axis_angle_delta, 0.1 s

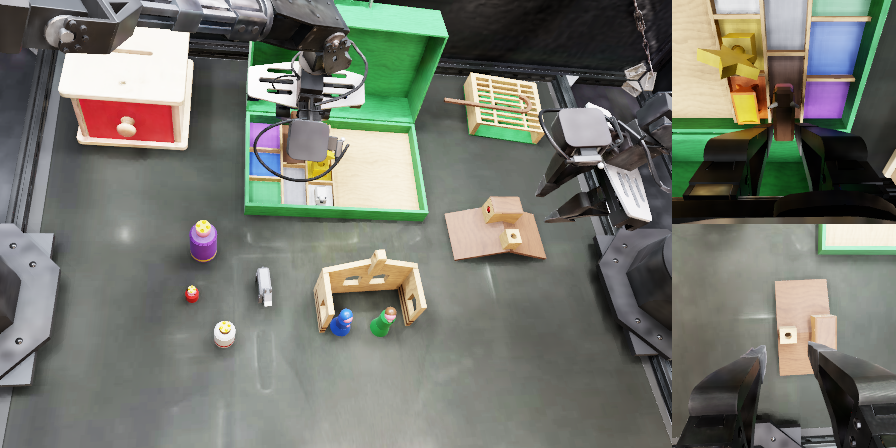R 67 -221 151, 0 34 -94, 100 1 0, 32. L 265 69 54, 18 -2 -98, 4 100 -1, 18. Camera -260 191 700, 46 -21 -86, -10 -98 19

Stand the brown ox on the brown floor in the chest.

right rotation: 0.83 -0.38 -0.41 0.1; gripper: 3.2
left position: -0.4 0.2 -1.4; rotation: 0.88 0.41 0.24 1.0; gripper: 0.3
